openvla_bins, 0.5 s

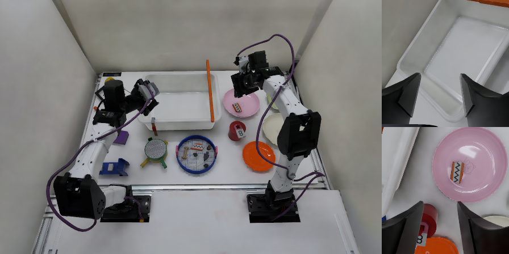R 228 -160 1003, -26 -4 97, 90 -38 22, 48. L -153 -122 876, 66 -42 62, 56 83 -3, 57. Camera 959, 0 -52 -85

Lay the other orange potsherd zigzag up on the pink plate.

98 165 104 123 108 86 143 128 128 128 128 128 128 168
